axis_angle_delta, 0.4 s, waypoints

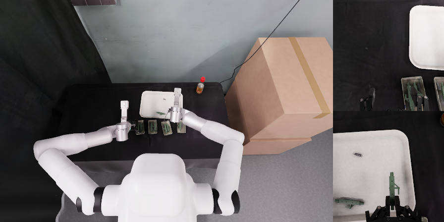R 559 -94 67, 53 -5 -85, -9 -100 0, 9. L 461 206 93, 58 5 -81, 8 -100 0, 70. Camera -4 -22 1184, 45 -1 -90, 1 -100 1

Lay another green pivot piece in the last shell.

right position: -7.3 -3.2 -0.3; rotation: 0.02 -0.25 0.97 3.5; gripper: 0.2
left position: 0.0 0.0 0.0; gripper: 7.0
